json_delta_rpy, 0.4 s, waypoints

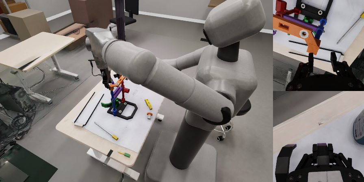R 681 -208 80, 68 -38 -63, -48 -88 0, 20. L 505 122 307, 1 -16 -99, -38 91 -15, 33. Camera 95 614 844, 32 -65 -69, -90 -44 0

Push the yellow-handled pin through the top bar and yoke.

{"right": {"grip": 0.00}, "left": {"position": {"x": -25.4, "y": 25.8, "z": -14.5}, "rotation": {"roll": -8.7, "pitch": 2.8, "yaw": 23.5}}}
